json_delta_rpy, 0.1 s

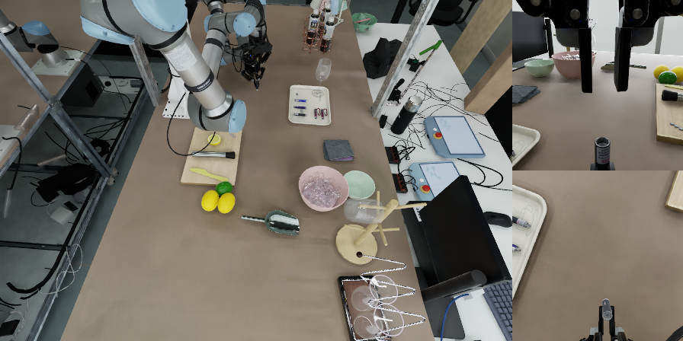R 350 18 220, 0 -1 -100, -95 -33 0, 18. L 349 22 125, 30 -89 -35, -95 -32 0, 12. Camera 417 -1132 1011, -3 57 -82, 100 6 0

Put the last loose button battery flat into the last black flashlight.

{"right": {"grip": 0.20}, "left": {"grip": 0.00}}
